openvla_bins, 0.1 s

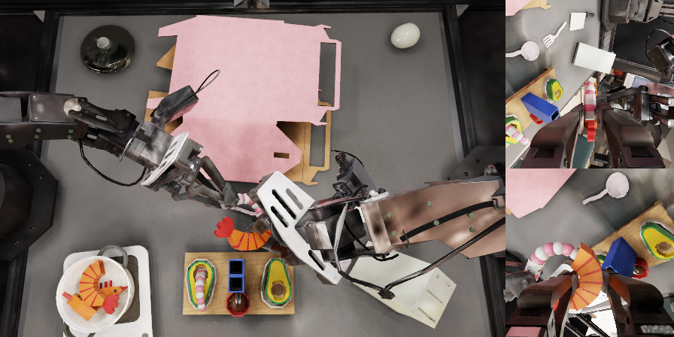R 11 92 516, -47 19 86, 63 75 18, 24. L -36 46 511, 81 48 33, 48 -23 -85, 14. Camera 698, -1 -24 -97

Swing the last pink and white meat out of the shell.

130 135 128 129 128 127 0 127 126 127 129 129 128 0
